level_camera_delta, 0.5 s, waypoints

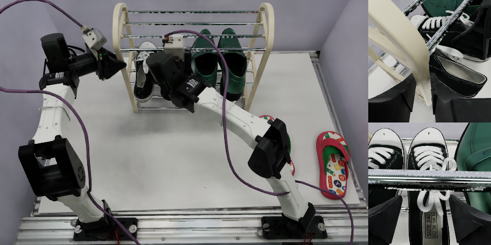R -48 690 605, -4 34 94, 100 2 3, 72. L -206 645 599, 81 17 57, 57 3 -82, 19. Camera 952, -1 87 50, 100 1 0

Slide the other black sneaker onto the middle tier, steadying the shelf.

R503506499499500498502 L500500500500500500481
